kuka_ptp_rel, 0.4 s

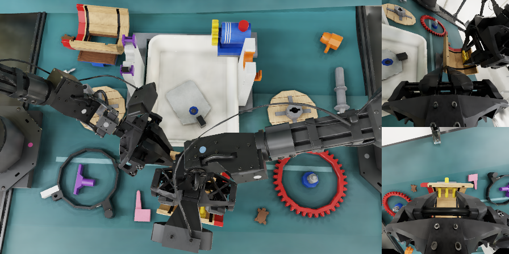R joints 9 27 -9 15 68 -78, -119 7 97, -24 1 -97, 16 99 -3, 52. L joints 12 11 52 53 -45 -59, -28 53 78, -40 -82 -42, -85 15 51, 8. Camera -176 0 785, 30 2 -95, 3 -100 -1

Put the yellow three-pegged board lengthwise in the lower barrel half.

R: PTP_REL {A1 -0.17, A2 0.07, A3 -0.09, A4 0.03, A5 0.14, A6 0.20}
R: GRIP(67.9)
L: PTP_REL {A1 0.14, A2 -0.02, A3 0.00, A4 0.29, A5 0.08, A6 -0.28}
L: GRIP(25.1)
